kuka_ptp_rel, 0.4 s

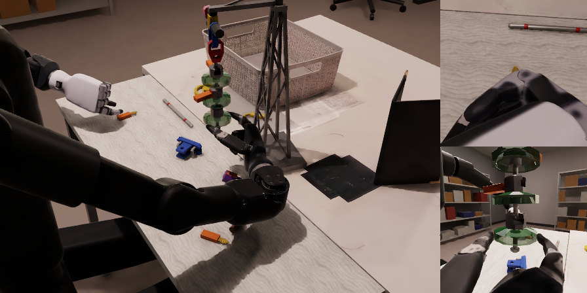R joints -50 -12 13 65 30 -17 64, 460 0 128, -54 81 24, 83 55 0, 61, tips 6 82 173, 7 160 179, -12 101 122, -23 102 121, -37 101 123. L joints -3 77 -42 -17 108 10 30, 323 319 35, 70 8 -71, 13 -99 1, 34, tips 29 105 164, 31 163 168, 30 111 106, 50 114 101, 65 118 97. Camera 47 -779 683, 39 72 -58, 88 -48 -1

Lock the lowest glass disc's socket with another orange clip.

R: GRIP(45.1)
L: PTP_REL {A1 -0.70, A2 -2.09, A3 0.14, A4 2.07, A5 0.98, A6 -0.91, A7 0.77}
L: GRIP(33.4)
